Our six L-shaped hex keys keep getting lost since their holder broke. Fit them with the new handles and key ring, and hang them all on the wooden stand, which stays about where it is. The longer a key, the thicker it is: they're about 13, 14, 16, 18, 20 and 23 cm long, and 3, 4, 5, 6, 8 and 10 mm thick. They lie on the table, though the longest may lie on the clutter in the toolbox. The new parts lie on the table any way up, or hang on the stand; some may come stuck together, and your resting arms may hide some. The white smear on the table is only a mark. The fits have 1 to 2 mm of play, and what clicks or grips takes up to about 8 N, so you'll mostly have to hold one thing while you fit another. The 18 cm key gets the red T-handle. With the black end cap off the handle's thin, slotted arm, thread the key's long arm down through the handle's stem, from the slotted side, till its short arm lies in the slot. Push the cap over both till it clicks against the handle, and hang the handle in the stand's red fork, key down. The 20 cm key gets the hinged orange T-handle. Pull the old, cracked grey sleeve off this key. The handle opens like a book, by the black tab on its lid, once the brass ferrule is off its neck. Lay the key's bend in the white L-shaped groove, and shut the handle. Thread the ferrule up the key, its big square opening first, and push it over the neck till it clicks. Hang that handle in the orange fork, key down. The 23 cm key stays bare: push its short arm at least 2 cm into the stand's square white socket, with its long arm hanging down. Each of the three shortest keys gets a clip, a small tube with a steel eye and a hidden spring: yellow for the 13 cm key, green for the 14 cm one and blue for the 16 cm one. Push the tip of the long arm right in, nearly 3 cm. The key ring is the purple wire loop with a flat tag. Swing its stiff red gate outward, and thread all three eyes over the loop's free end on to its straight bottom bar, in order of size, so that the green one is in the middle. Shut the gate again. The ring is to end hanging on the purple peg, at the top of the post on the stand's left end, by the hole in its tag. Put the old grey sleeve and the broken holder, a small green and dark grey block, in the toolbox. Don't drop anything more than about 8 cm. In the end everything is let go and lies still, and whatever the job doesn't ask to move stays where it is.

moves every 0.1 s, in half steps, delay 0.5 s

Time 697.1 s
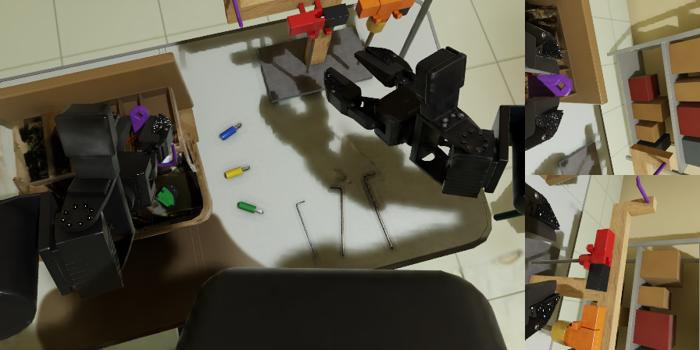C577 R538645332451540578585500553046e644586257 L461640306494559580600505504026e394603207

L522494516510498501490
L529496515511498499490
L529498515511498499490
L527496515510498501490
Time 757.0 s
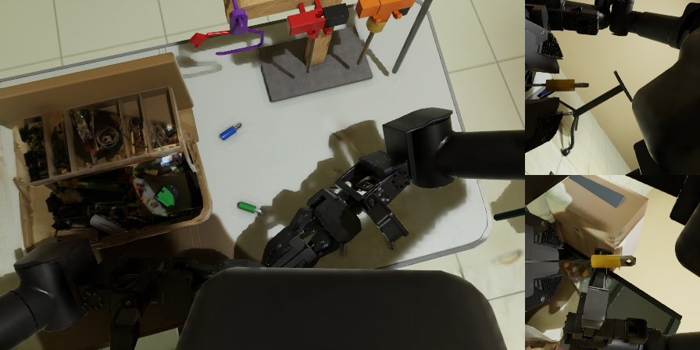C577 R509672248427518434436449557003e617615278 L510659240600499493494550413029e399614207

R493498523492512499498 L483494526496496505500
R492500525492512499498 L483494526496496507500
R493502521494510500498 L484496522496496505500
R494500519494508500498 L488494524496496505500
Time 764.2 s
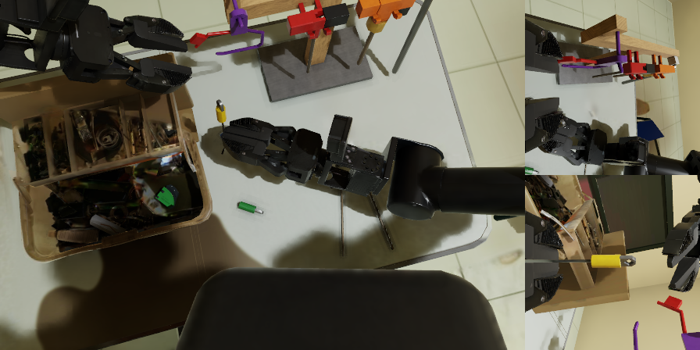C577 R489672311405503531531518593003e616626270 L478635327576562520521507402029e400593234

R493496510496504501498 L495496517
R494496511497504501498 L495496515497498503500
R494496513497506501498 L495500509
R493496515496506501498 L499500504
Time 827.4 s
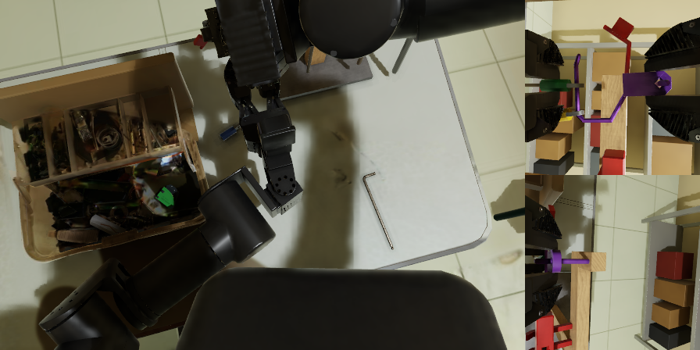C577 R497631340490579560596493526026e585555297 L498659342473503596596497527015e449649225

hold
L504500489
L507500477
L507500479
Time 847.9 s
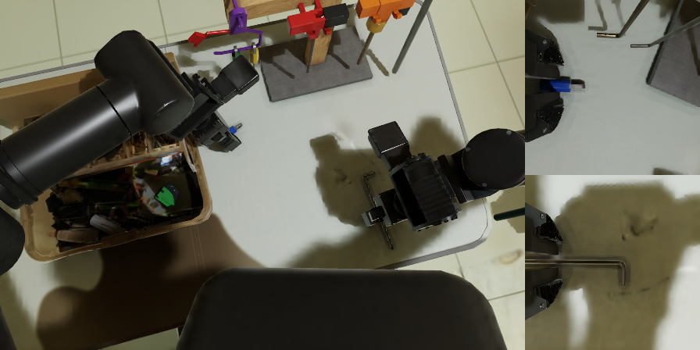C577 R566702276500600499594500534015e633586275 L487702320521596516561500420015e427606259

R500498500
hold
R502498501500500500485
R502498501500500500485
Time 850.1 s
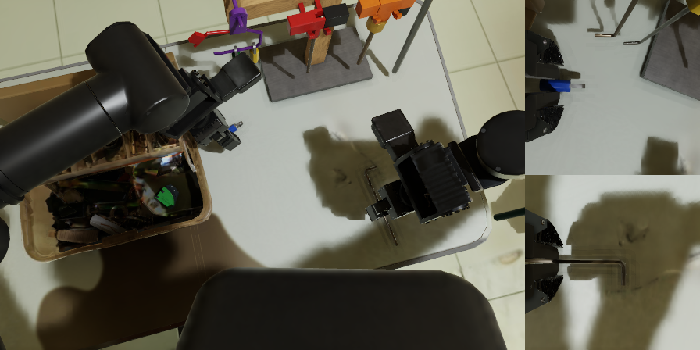C577 R565693278498600498593502536005e635583273 L488694318522596517557502418015e424603259

R495484517499498502496 L504486499505506497490
R491480520499498504496 L506484500507508498490
R489476528501496504496 L508484496506508500490
R492476527501496504496 L509484497506508500490
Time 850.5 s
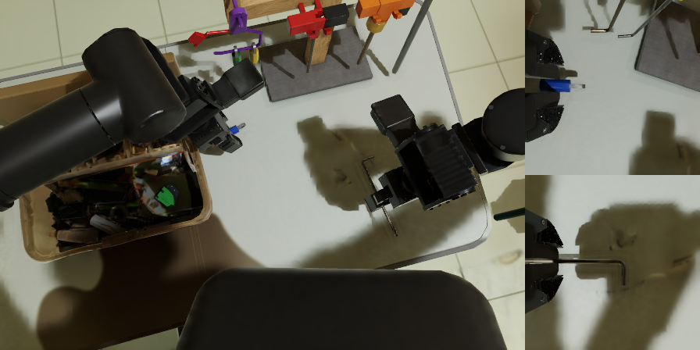C577 R563688282496600497592505539005e635581273 L489691317523595520552506415015e422602257

R490478526501496504496 L508484496507508498490
R490478526501496504496 L508482496507508498490
R490476526498496506496 L508482496507508498490
R492478525499496504496 L509484497507508498490
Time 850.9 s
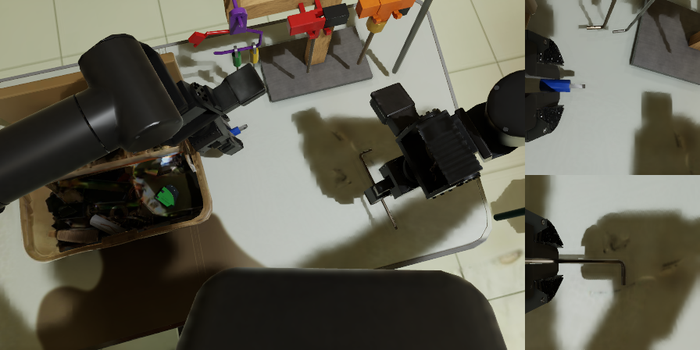C577 R562685285494600496591508541005e635580273 L490689316525594522548508413015e420601256

R492480525501496504496 L508486496506508500490
R487478521500494506496 L508484496506508500490
R486476523498494506496 L509482497507508498490
R486476525498496506496 L509482497507508498490
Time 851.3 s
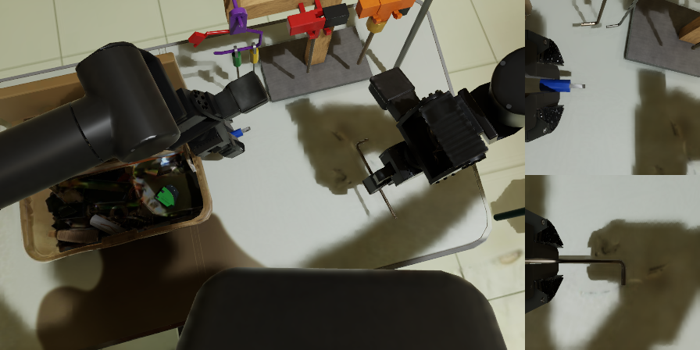C577 R560681289491599495589511543005e634578274 L492687314527593524543511410015e418600255

R488478525499496504496 L508484496507508498490
R488478524499496504496 L508484496506508500490
R486476525498496506496e493500508 L508484496506508500490
R489478522500496506496e494502506 L509484497507508498490
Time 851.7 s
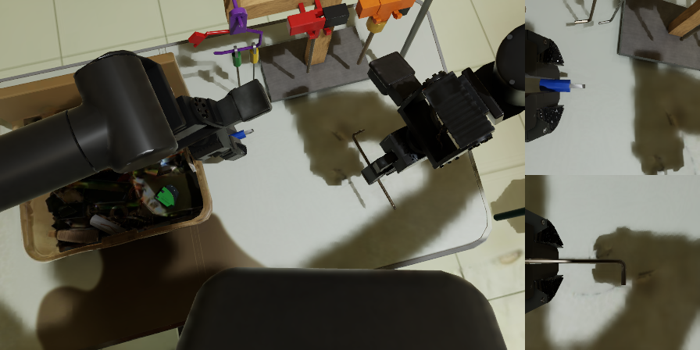C577 R558677293487599493587515546005e632577276 L493685313529592526538514409015e416598254

R486482519498494506496 L508484496507506498490
R482482517496494505496 L508484496506508500490
R479478521496494507496 L508482496508508501490
R481480521498494508496 L508482496509508499490
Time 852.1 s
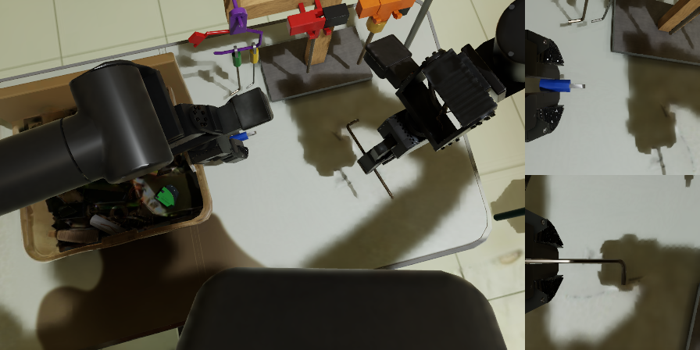C577 R556673297485598490585518549005e630575279 L494682311531591528533518407015e414597252

R481480521498494508496 L510484495507508498490
R481480519496494507496 L508484494507508498490
R481480519496496505496 L508482494507510498490
R486484519498496506496 L505486497506508500490
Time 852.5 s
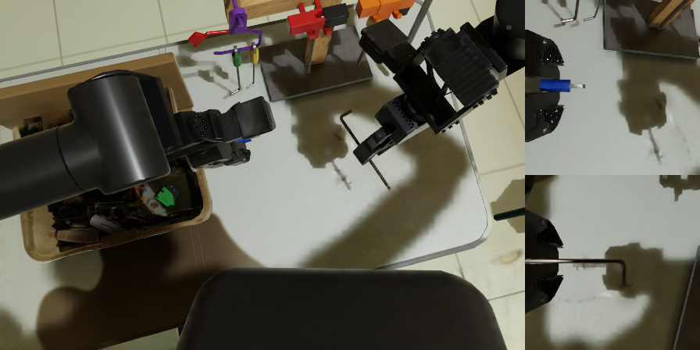C577 R552670300481597487582523552005e627574281 L496680310533590530528521406015e412596251

R482482515498496506496 L507486498506506500490
R482482517496496505496 L509484497506506500490
R478480516494496506496 L509482497507508498490
R481482519496496505496 L508482496507508498490
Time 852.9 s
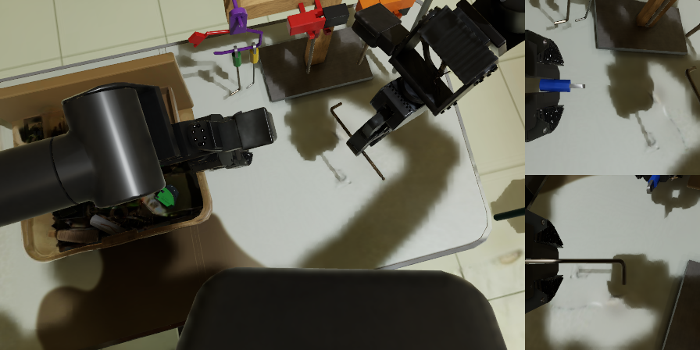C577 R548666303477596483579529554005e624573284 L497678308535588532523525406015e411595250

R482482517496496505496 L506484495506508500490
R480482517494496506496 L508484496506508500490
R479482519494496506496 L509484497507508498490
R482484517496498505496 L508484496507508498490
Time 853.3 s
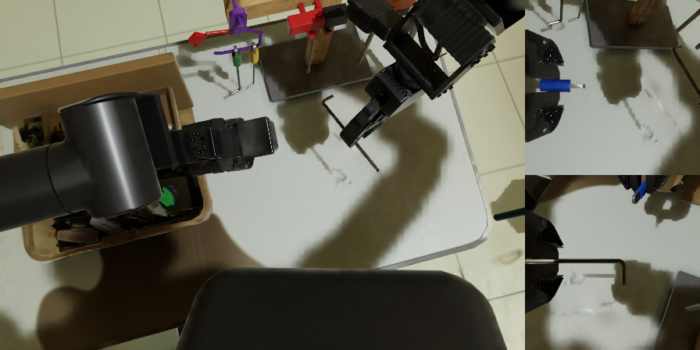C577 R545663305473594479576534556005e620572287 L499676307537587534518529406015e409594249

R479484514496498505496 L508484494506508500490
R475486511494496505496 L508484494506508500490
R474486510494496506496 L508484494507508498490e493500489
R474486510496498507496 L508484496507508498490e491502489
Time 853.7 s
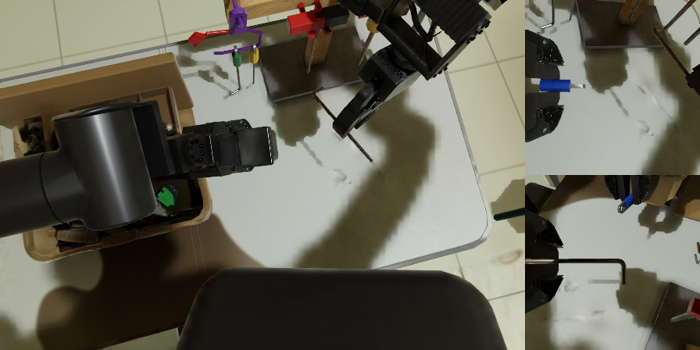C577 R541660308470592474572539557005e615571290 L500673305540585535513532406015e408592247

R475484511494498506496 L510484495507508498490
R474484509494498506496 L510482495507508498490
R474486510494498506496 L508484494507510498490
R478488510496498505496e472486510 L508484496506508500490
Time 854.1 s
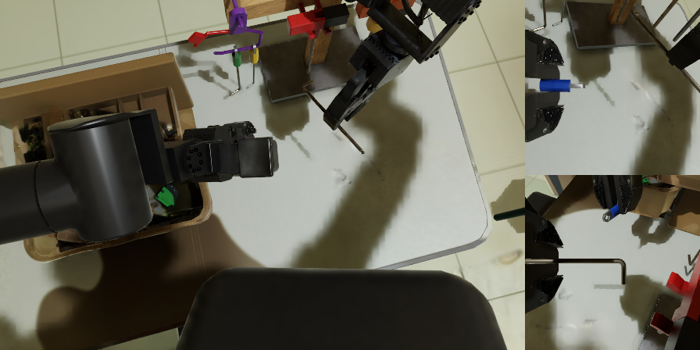C577 R536657310468590470570544557005e609572293 L501671304542583536508536407015e407591246

R476490503496498505496e474482509 L506486495506506500490
R477494501495498503496 L508484496506508500490
R474498496494498505496 L508484494507508498490
R473498493494500506495 L508482494507508498490
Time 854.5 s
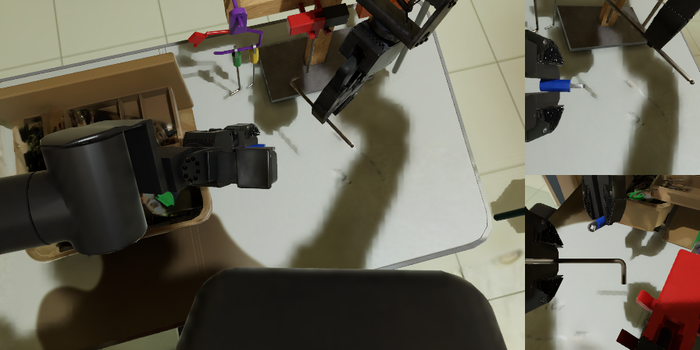C577 R531655312464587465566550556005e604572295 L503669302545581537503540408015e405591244

R473496493494500506495 L508484494506508500490
R468496494494498506495e473490506 L508484496506508500490
R470496495494498506495e468486507 L508484494507508498490
R477496499495498503496 L506486495507508498490
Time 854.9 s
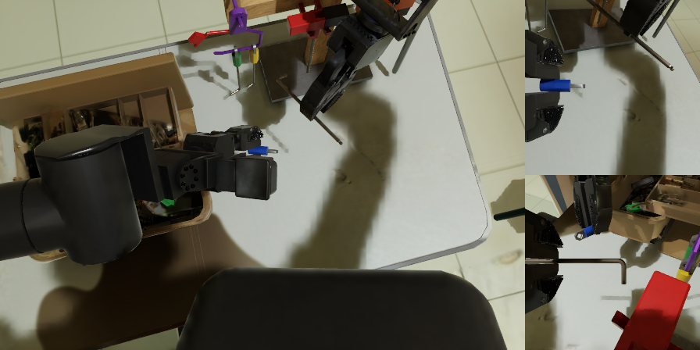C577 R526653312462584461564554555005e599571297 L504666301547580537498543410015e404590243

R489498494497500503496 L509482492509510499490
R494498486497500503495 L514476490511514499490
R497498482497500503495 L515472486511516499490
R495498482497498503495e501486498 L512472487511516497490
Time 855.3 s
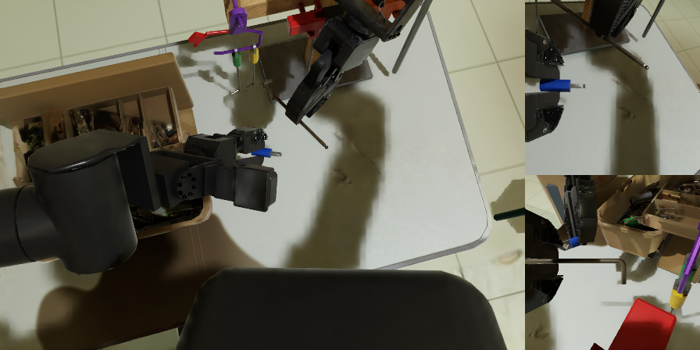C577 R520653310458580457560560553005e595571299 L505664299550578538494547412015e403588241

R499500489e498482499 L508482494509508499490
L509484492508508501490
L514478490511514499490
L515474486511516497490e491500482
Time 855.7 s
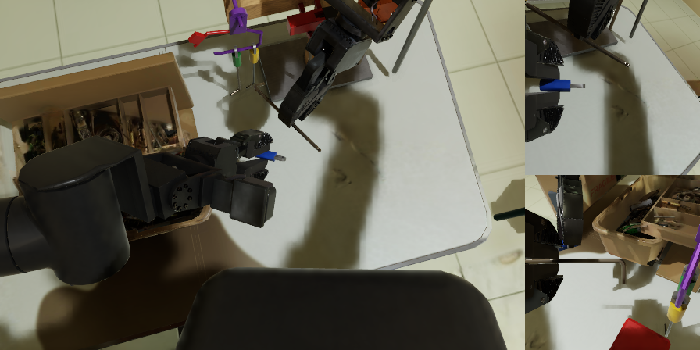C577 R517652308457578454559563551006e593571299 L507661297554575538487552415015e401587239

L512474487511514497490
Re492482499 L511482493507510498490
Re492480499 L511482493507510498490
R504500501 L511478491511512499490
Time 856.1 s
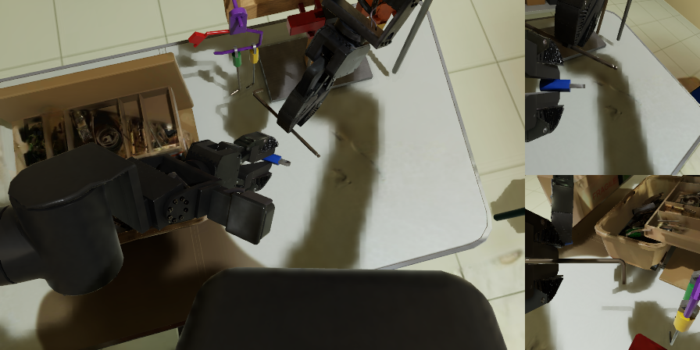C577 R517653306456577453558564551006e593569299 L510657294557573538480557420015e400586237

L514476488513514500490
L517476486511516497490
L519476487511516497490
L518478491513516500490
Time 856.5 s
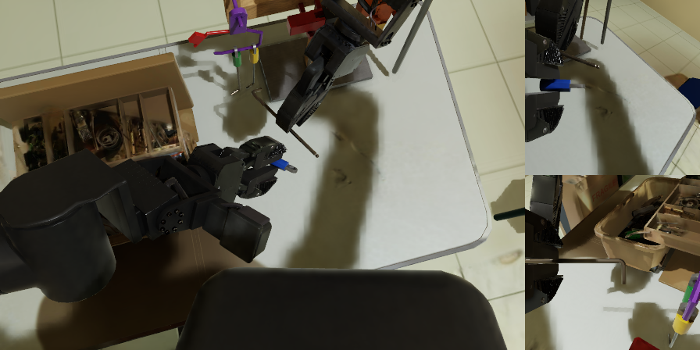C577 R516652306456577453557564551006e593568299 L512653292562570537474562426015e399585234

Re490484499 L518478489513516500490
Re490482499 L519480487511516497490
L524486491511514497490
L526494498511512499490
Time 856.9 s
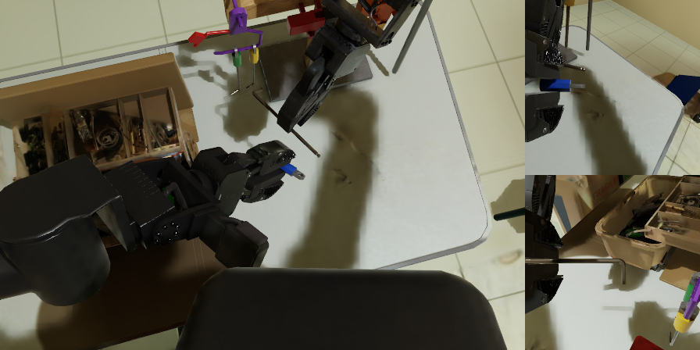C577 R517652306456577453558564551006e592566298 L515649289566566535468568434015e398584233

L532496498509512499490
L532496498509512499490
L530496497509512499490
L518496497504506499490e505512510
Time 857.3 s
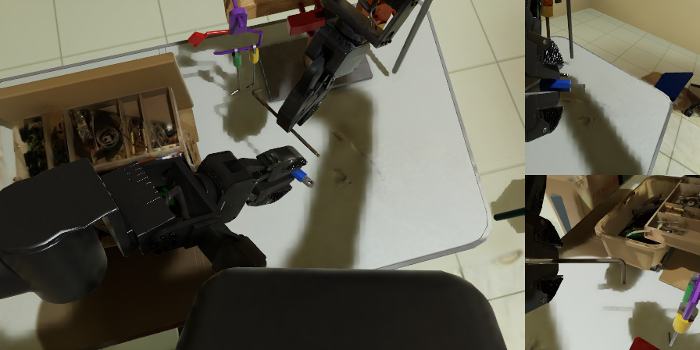C577 R517652306456577453558564551006e591564298 L519646286571563533461573443015e398583233

Re492486499 L514502502e508516509
Re490486499 L517504507
L518506508
L517506507
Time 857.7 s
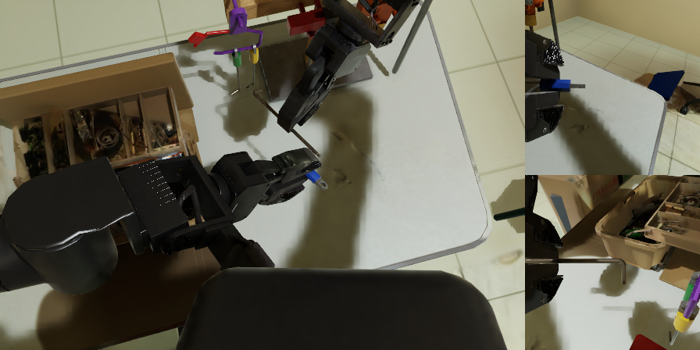C577 R517652306456577453558564551006e591564298 L524645286574560531458576451015e400584237

L514504509
L515504507
L513504506
L511502506
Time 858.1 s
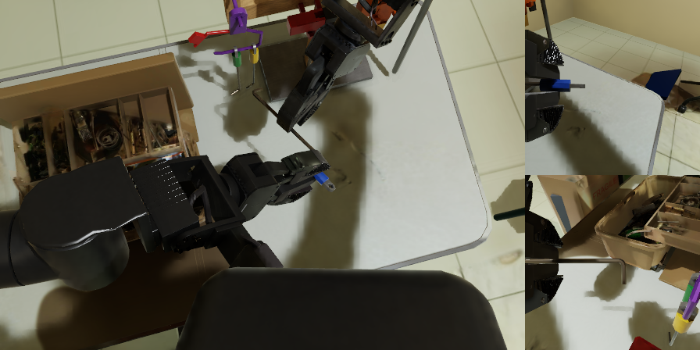C577 R517652306456577453558564551006e590563298 L527647286574560530457577452015e401586239

L510502507
L511502506
Re492490499 L511502506
Re492488499 L509502505
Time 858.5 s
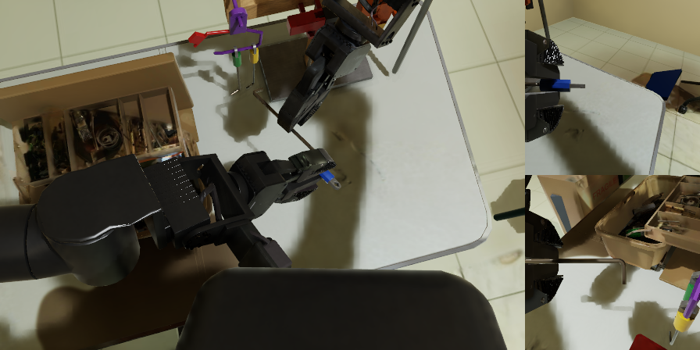C577 R517652306456577453558564551006e590562298 L530649287574560530457577453015e403587242

L509502505
L511502506
L511502506
L509502505
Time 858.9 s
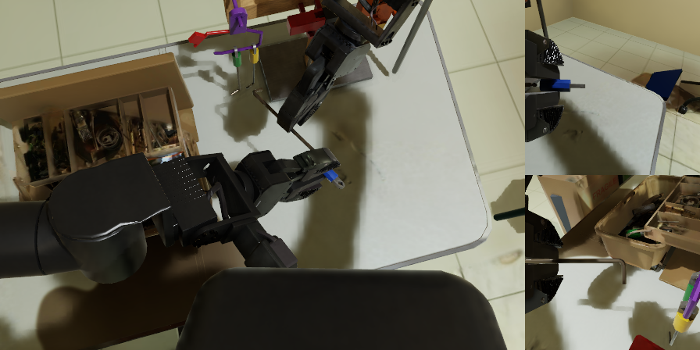C577 R517652306456577453558564551006e590562298 L531650287574560530457577453015e405588244

L509502505
L511502506
L507500504
L503498503
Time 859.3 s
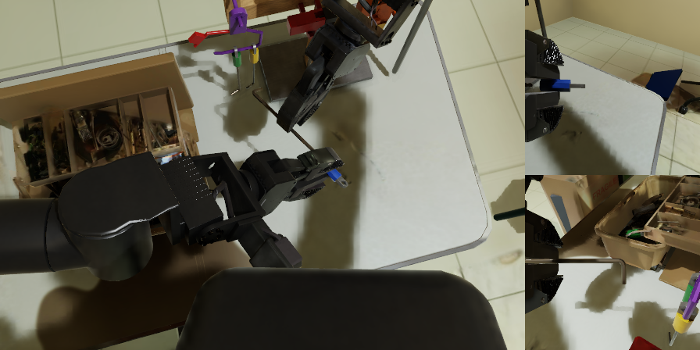C577 R517652306456577453558564551006e590561298 L533651288574560530457577453015e406589246

L503496503
L503496503
L504496501
L501496503
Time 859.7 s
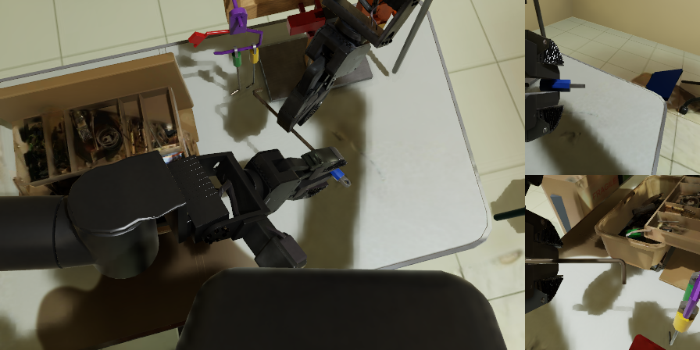C577 R517652306456577453558564551006e590561298 L534652289574560530457577453015e407590247

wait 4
R504500499500502500495
R509498499500506500495
R514500502501506498495
R510500501
R504500499
hold
R504500499
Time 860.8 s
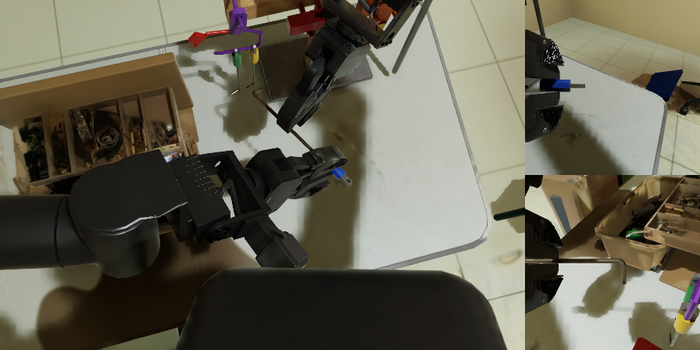C577 R517652306456577454558564550006e590560298 L534652289574560530457577453015e408590247

R507500498
R508500496
R508502494
R508500494
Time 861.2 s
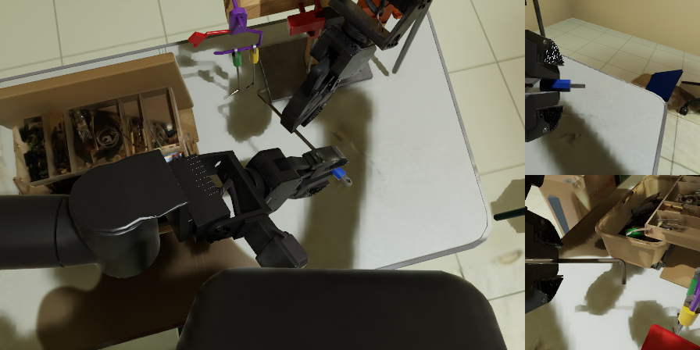C577 R518652306455577454559564549006e592560297 L534652289574560530457577453015e408590247

R508500494
R508500494
R509502492
R509500492
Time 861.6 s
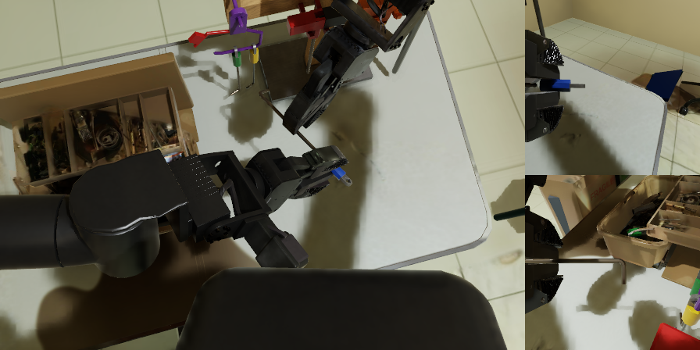C577 R519652305455577454559564549006e593560297 L534652289574560530457577453015e408590247

R509500492
R509500492
R509500490
R507500490
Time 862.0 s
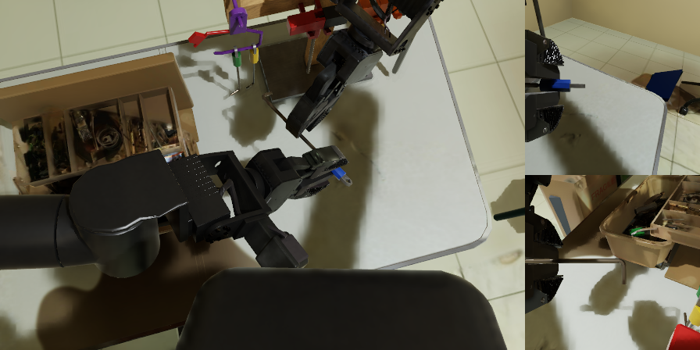C577 R520652304455577455559564549006e595559296 L534652289574560530457577453015e408590247

R509502490
R511502487
R512502487
R511502487
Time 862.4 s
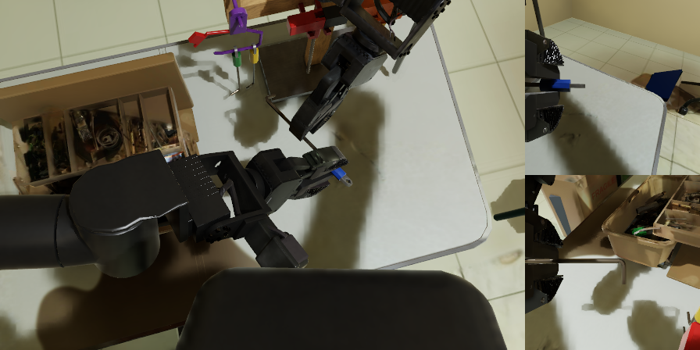C577 R522652303455577455559563550006e597559295 L535652289574560530457577453015e408590247

R510502488
R510500488
R511500487
R509500490
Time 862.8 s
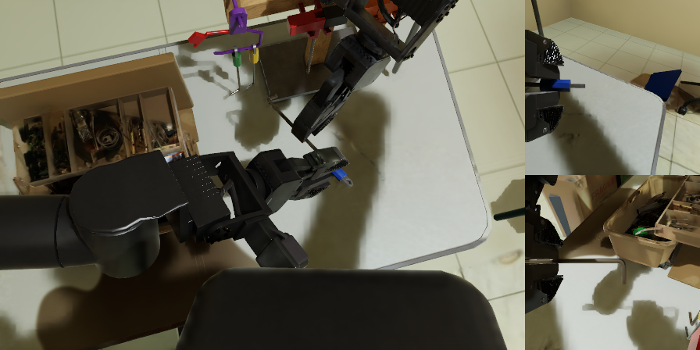C577 R523651302455577455559564550006e599559295 L535652288574560530457577453015e408590247

R509500490
R510500488
R510500488
R511502487
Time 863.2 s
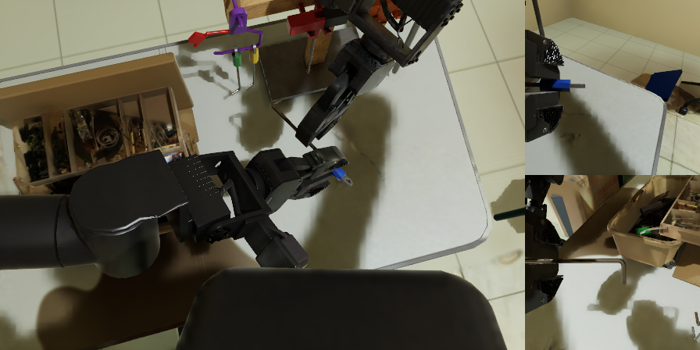C577 R524651300455577455559563550006e601558294 L535652289574560530457577453015e408590247

R511502485
R514502483
R516504482 L497502503
R500500500500500500496 L496504505
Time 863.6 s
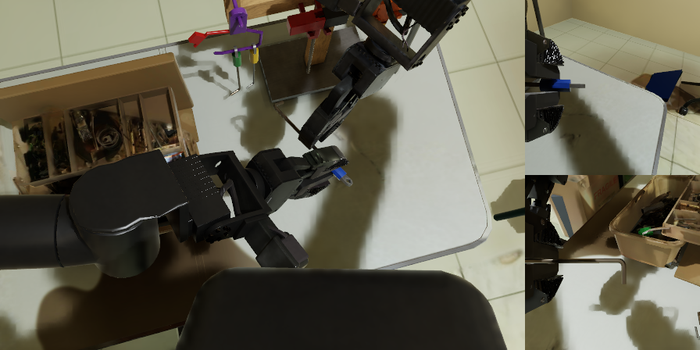C577 R525651299455577456559563550005e603558293 L535651289574560530457577453015e408590247

R500500500 L496504507
L496504505
R504500495 L497502501
R504500495
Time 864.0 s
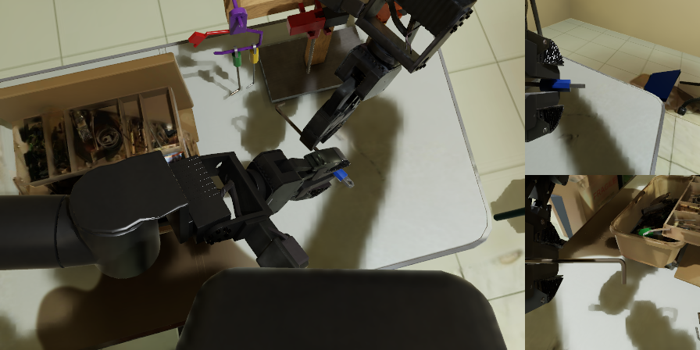C577 R525651298454577456559564550005e604558292 L535651288575559530457577453015e408590248

R504500495
R504500495 L497502501500500500516
R504500495 L497502501500500500516
R504500495 L497502501500500500514
